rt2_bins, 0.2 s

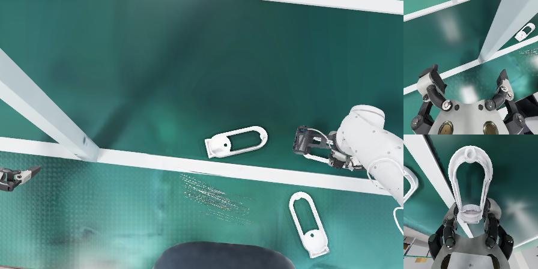R 476 -300 48, 1 0 -100, 99 -15 1, 60. L 346 455 251, 74 -29 -61, -36 -93 1, 121. Camera 182 20 1312, 23 3 -97, 12 -99 0

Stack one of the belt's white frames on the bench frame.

0 109 128 129 127 129 101 216 128 128 128 128 128 128 0
